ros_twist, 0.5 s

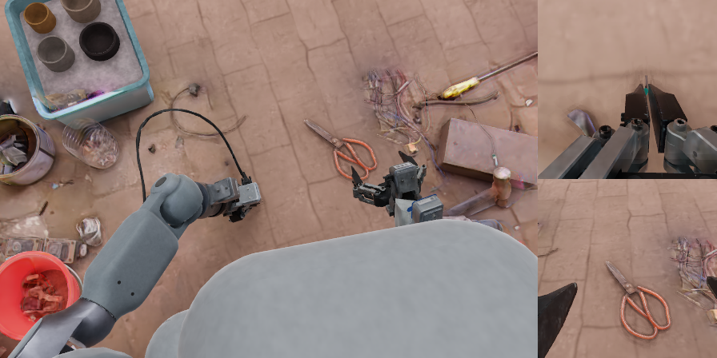R 306 -220 232, 81 10 -58, 13 -99 1, 101. L 297 30 18, 4 -51 -86, -100 -8 0, 5. Camera 98 35 1189, 21 -4 -98, -17 -98 0

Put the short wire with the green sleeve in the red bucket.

right_twist: {linear: {x: 0.000, y: 0.000, z: 0.000}, angular: {x: 0.00, y: 0.00, z: 0.00}}
right_gripper: {position: 0.101}
left_twist: {linear: {x: 0.001, y: -0.001, z: 0.084}, angular: {x: 0.00, y: -0.01, z: 0.00}}
left_gripper: {position: 0.000}
